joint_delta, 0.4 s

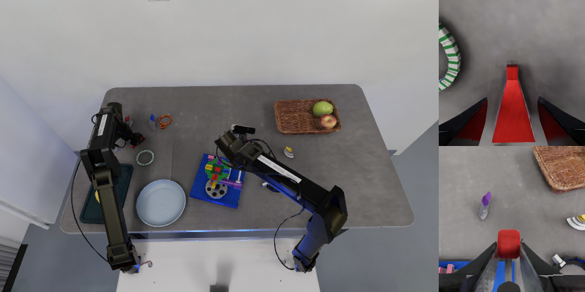R joints 43 94 83 -47 42 47, 369 -114 217, 72 -21 -66, -28 -96 0, 20. L joints 12 143 129 -64 8 -139, 526 379 30, 19 -11 -98, 50 86 0, 47. Camera -121 -34 986, 53 2 -85, -1 -100 -3

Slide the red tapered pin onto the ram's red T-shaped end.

R500500500500500500480 L495512491523502498499
